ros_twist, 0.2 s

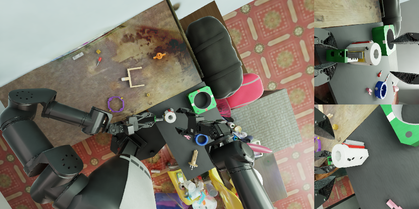R 367 -8 123, -37 38 -85, -76 -65 4, 77. L 277 76 38, 65 -58 -49, -67 -75 0, 28. Camera 416 173 819, -8 -7 -99, 66 -75 0

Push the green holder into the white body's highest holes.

right_twist: {linear: {x: 0.002, y: 0.010, z: -0.004}, angular: {x: -0.03, y: -0.07, z: 0.08}}
right_gripper: {position: 0.078}
left_twist: {linear: {x: 0.000, y: 0.000, z: 0.000}, angular: {x: 0.00, y: 0.00, z: 0.00}}
left_gripper: {position: 0.000}
